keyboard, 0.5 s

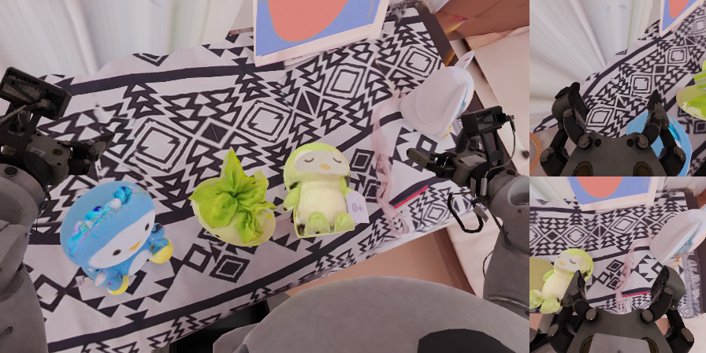R 508 641 252, -28 64 72, 94 3 34, 121. L -130 620 222, 24 55 80, 95 5 -32, 106. Camera 856, 25 94 24, 97 -26 0

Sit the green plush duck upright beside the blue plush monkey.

R> a40 f19 w14 k11 q3 l1 L> d49 f17 w40 i5 e13 j5 x1
